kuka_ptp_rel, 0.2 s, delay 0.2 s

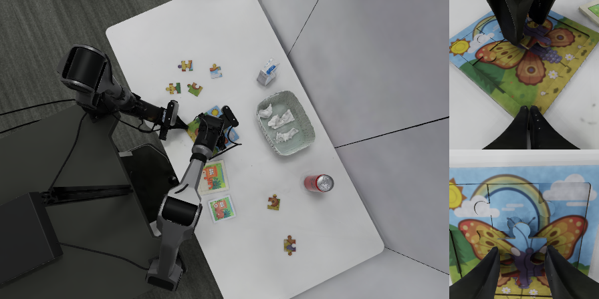R joints 48 134 -105 0 62 38, 313 53 29, 4 8 -100, 17 -98 -7, 39. L joints -36 106 -11 0 -48 1, 227 119 16, 56 -47 -68, -64 -77 0, 0. Camera 275 -124 1032, 5 10 -99, 91 -40 1

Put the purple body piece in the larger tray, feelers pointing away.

R: PTP_REL {A1 0.80, A2 1.80, A3 -3.06, A4 -1.00, A5 1.89, A6 1.54}
R: GRIP(36.8)
